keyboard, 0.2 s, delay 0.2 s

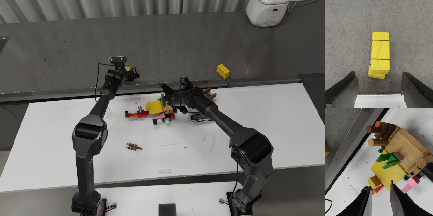R 9 747 513, -42 78 47, 64 62 -45, 21. L -203 766 680, -2 71 70, 100 1 3, 49. Camera 933, -1 85 53, 100 2 0

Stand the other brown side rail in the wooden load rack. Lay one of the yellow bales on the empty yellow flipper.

R> a11 f10 s16 k5 e4 j4 L> f1
